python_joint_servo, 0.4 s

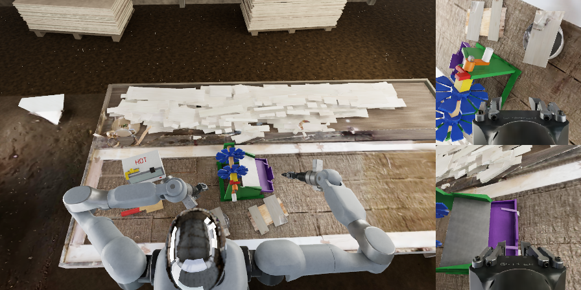R joints 0 4 -59 87 101 -40 -16, 487 -450 176, 48 39 -79, 5 -91 -42, 27. L joints -7 -42 55 -130 18 28 65, 371 -3 241, 31 -39 -87, -45 74 -50, 52. Camera -109 -34 1412, 54 -3 -84, -4 -100 2
right.servo_j([0.002, 0.070, -1.024, 1.524, 1.754, -0.702, -0.274])
right.gripper.move(0.027)
left.servo_j([-0.114, -0.735, 0.963, -2.268, 0.311, 0.480, 1.130])
left.gripper.move(0.052)

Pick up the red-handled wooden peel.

right.gripper.move(0.028)
left.servo_j([-0.059, -0.569, 0.936, -2.326, 0.252, 0.515, 1.099])
